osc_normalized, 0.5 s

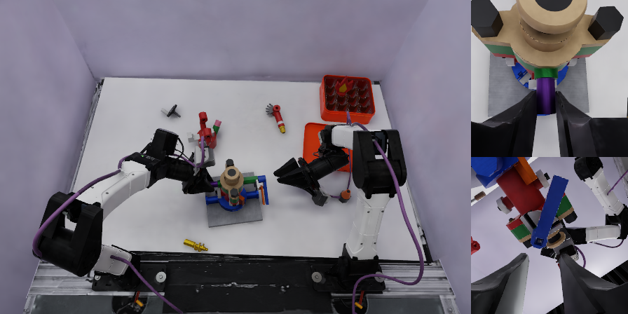R 262 -123 125, -37 87 -32, -82 -14 55, 31. L 240 81 121, 3 -86 -50, -98 -12 15, 17. Camera -166 15 965, 51 0 -86, 0 -100 0

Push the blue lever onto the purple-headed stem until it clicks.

[0.020, -0.078, 0.127, 0.020, -0.536, 0.172, 0.29, -0.033, -0.008, 0.018, -0.061, 0.512, -0.003, 1.00]
